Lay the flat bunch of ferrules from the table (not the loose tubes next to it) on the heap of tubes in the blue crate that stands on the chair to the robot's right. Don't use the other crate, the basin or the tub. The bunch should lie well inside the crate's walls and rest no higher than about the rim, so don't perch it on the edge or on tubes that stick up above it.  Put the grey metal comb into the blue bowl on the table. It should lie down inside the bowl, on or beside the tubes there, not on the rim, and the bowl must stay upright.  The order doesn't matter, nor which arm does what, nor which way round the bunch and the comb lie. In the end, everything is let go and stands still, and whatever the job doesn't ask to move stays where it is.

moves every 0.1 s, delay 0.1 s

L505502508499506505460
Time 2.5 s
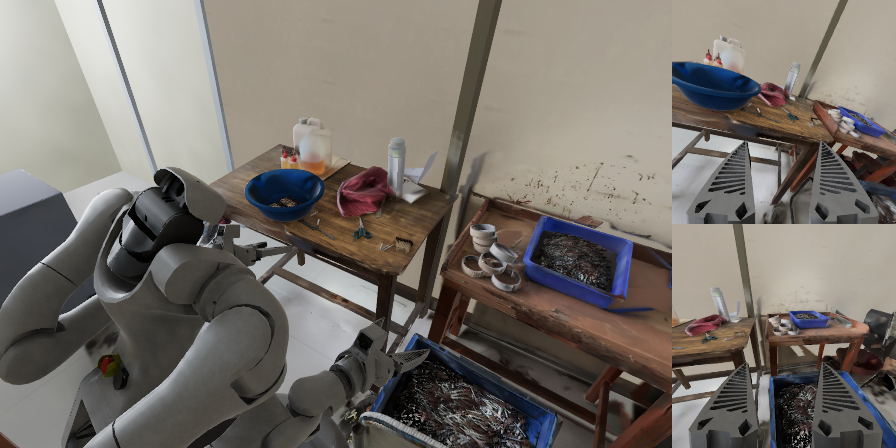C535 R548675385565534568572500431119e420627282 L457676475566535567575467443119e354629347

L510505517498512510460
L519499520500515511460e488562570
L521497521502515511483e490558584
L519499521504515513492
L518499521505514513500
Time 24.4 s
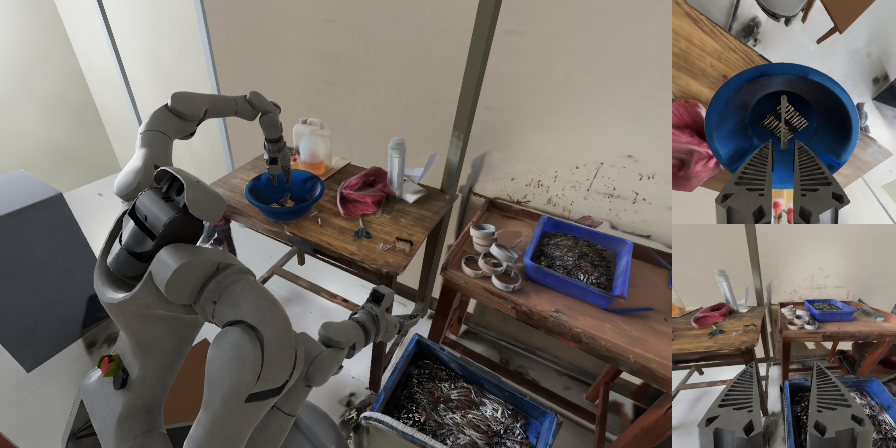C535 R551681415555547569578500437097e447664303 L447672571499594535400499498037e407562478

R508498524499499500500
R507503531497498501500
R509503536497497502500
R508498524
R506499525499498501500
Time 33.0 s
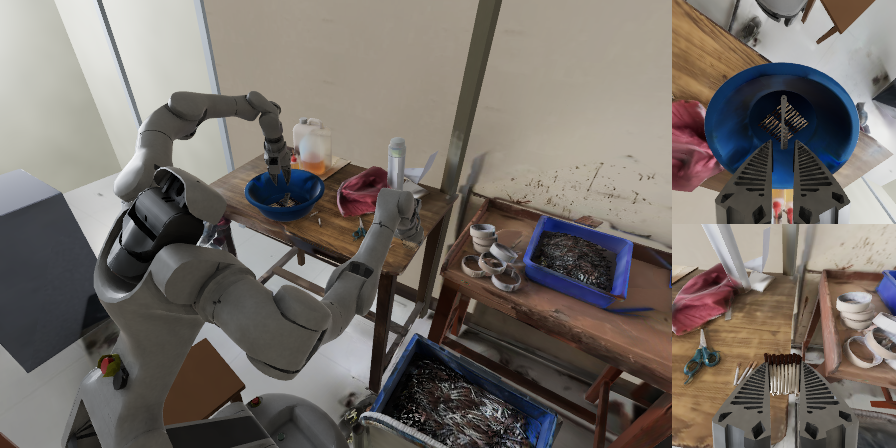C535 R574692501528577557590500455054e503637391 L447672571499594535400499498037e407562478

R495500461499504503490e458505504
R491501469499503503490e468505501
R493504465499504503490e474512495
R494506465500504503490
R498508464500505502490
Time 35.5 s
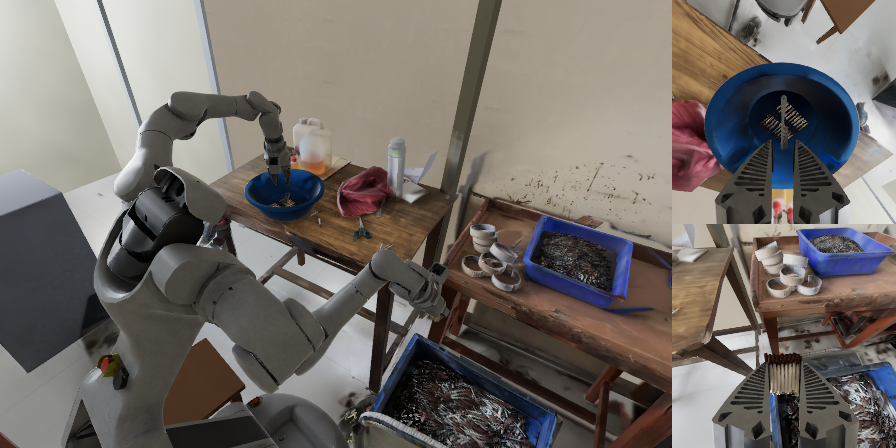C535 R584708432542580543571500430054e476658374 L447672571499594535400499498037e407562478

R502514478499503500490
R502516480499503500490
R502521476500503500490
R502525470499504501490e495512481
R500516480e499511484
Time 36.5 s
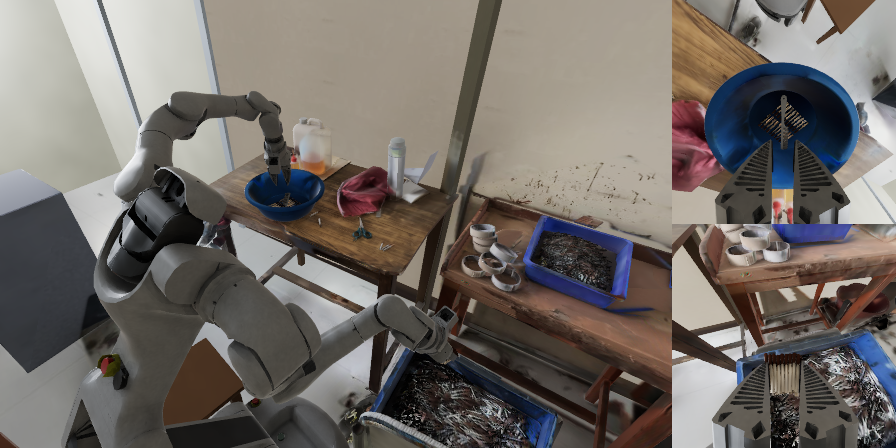C535 R588727409545581538563500423054e471665364 L447672571499594535400499498037e407562478

R501526480499503500490
R501532474499503501490
R498521487
R499522489499501500490e498507486
R500529487e499508482
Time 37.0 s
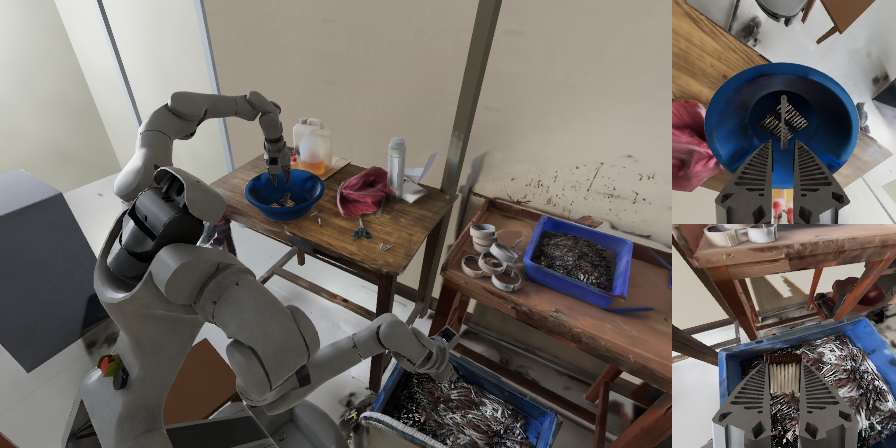C535 R590737402547581536560501420054e469667359 L447672571499594535400499498037e407562478

R500533480498502500490
R500523486
R498519494e501506486
R499519494e503508481
R499519489
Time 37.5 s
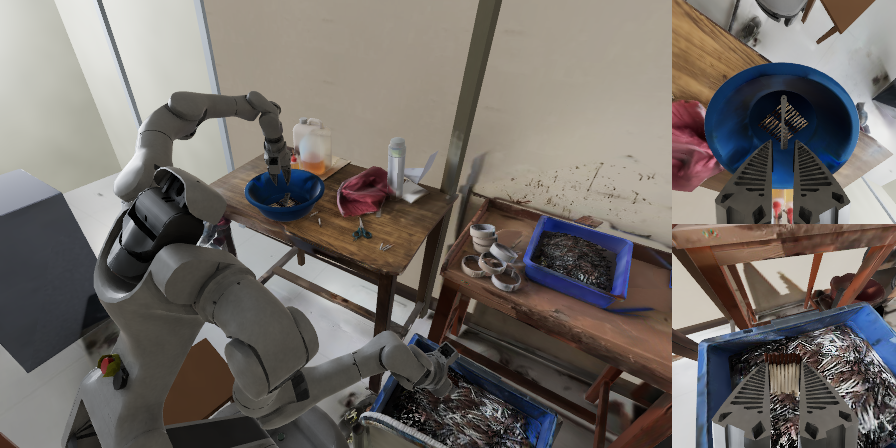C535 R590749397548581535559501419054e469669354 L447672571499594535400499498037e407562478

R499515493
R499512495
R499510497e503505486
R499509497e504506484
R499509493
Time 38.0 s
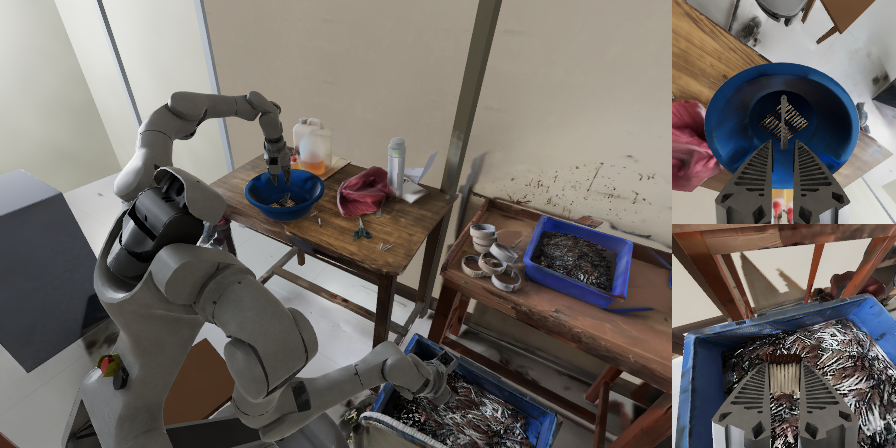C535 R591755395548581535559500419054e470671349 L447672571499594535400499498037e407562478

R497508495
R498507498
R499507497e503504489
R499505498e503504487
R498504495
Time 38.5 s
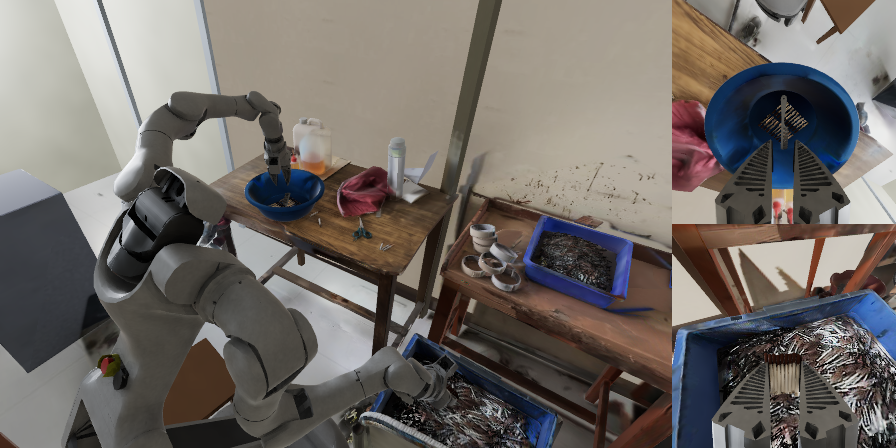C535 R591757394548581535559500419054e471673345 L447672571499594535400499498037e407562478

R497503498
R496503500
R497502500
R497502500
R497502501
R497502501
R497502501
R497502501
R497501501
R497501500
R498501500
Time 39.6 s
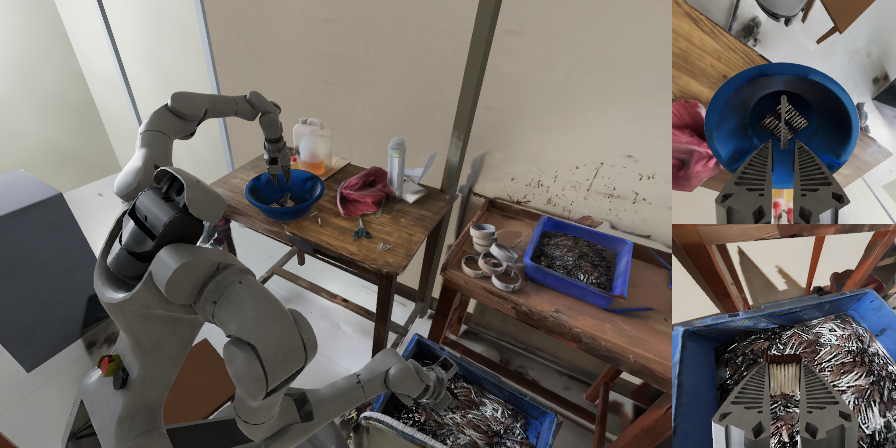C535 R591758393548581534559500419054e472673344 L447672571499594535400499498037e407562478

hold
hold
R499500501500501501533
R499500501500501501533
R500499501500500500530
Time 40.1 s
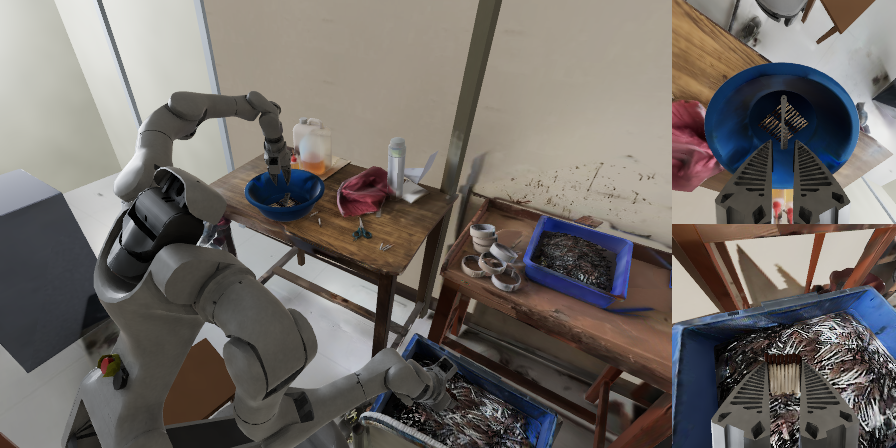C535 R590759393547581534558500419068e472673344 L447672571499594535400499498037e407562478

R500500500500500500506
hold
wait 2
R500477500
R499454499
R498444496
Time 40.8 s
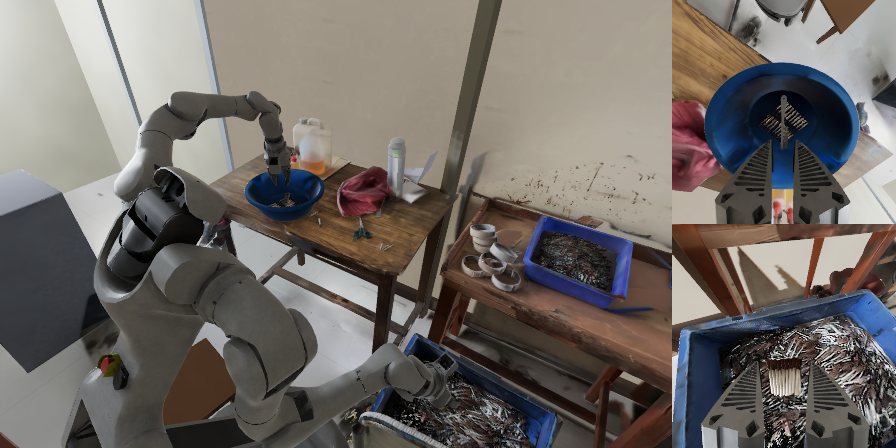C535 R590752394547582534558500419085e472673344 L447672571499594535400499498037e407562478

R496445493
R495445492
R495445492
R492460503e493490530
R492473507e495493519
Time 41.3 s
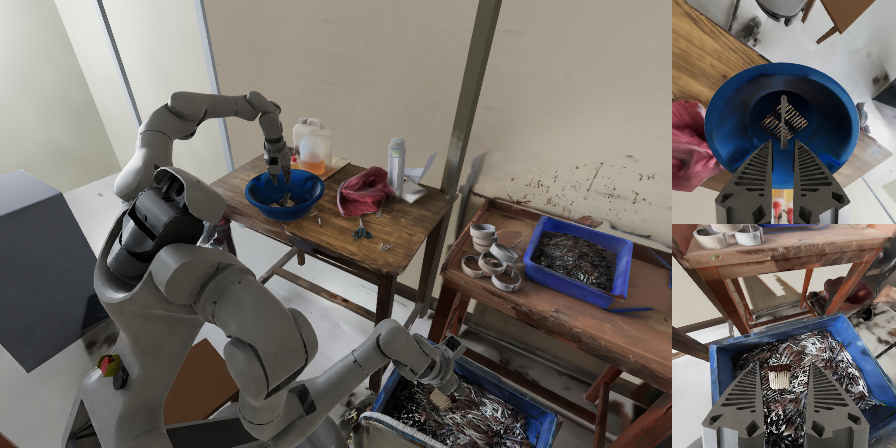C535 R589730389548582532558498419085e473673345 L447672571499594535400499498037e407562478

R495488508
R499497504
hold
hold
hold
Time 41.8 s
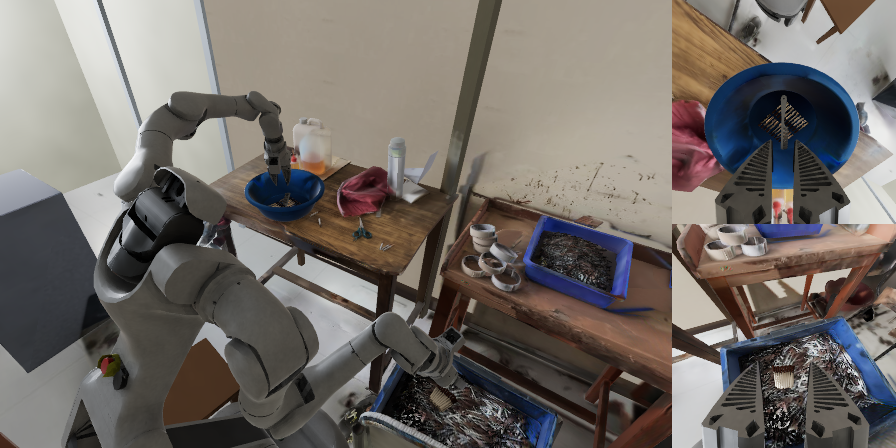C535 R587725391547582534558500419085e472671350 L447672571499594535400499498037e407562478

hold
hold
hold
hold
hold
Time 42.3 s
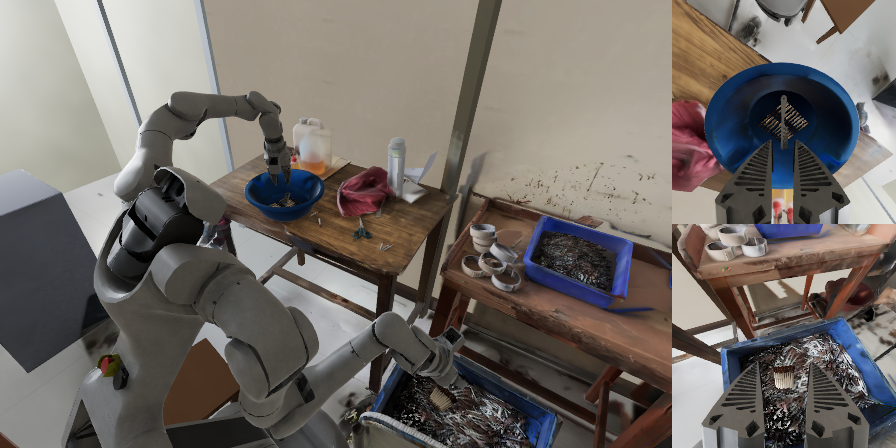C535 R587725391547582534558500419085e472671350 L447672571499594535400499498037e407562478

hold
hold
hold
hold
hold
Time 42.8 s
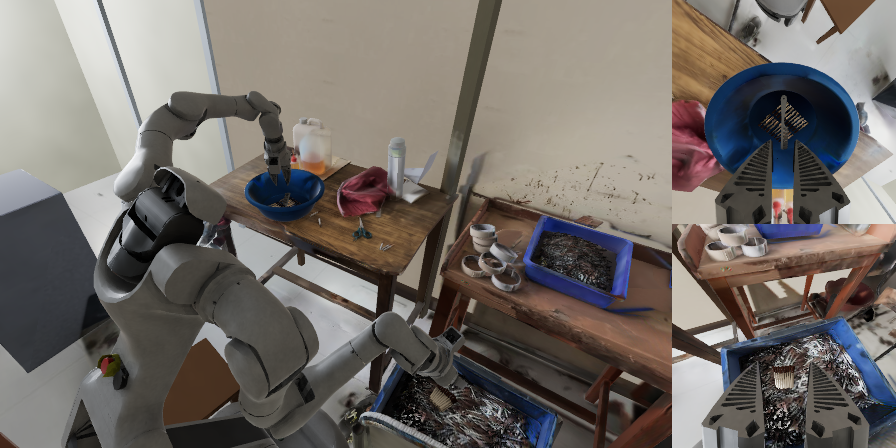C535 R587725391547582534558500419085e472671350 L447672571499594535400499498037e407562478

done
